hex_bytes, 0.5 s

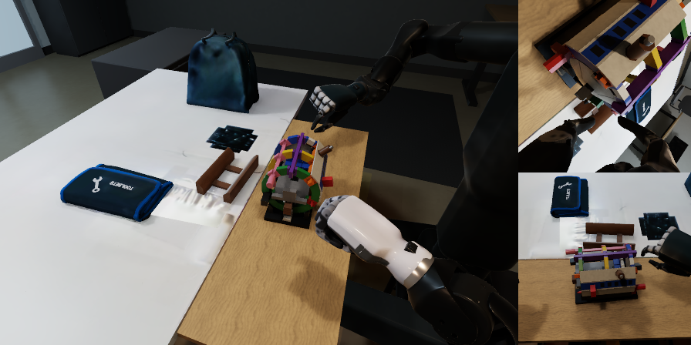R 142 409 674, -68 67 -29, -42 -68 -60, 24, tips 9 92 176, 9 137 188, -6 89 119, -24 94 123, -44 99 121. L 107 411 352, -57 70 44, -35 -69 64, 21, tips -13 104 175, -12 149 179, 3 103 116, 23 104 115, 41 111 118. Camera 570, 0 63 77, 100 0 0

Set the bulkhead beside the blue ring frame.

8B18B877B98C6FC3E4A7780080080080080080080080080080080080080080080066D9F28D692189FC39BAA800800800800800800800800800800800800800800800
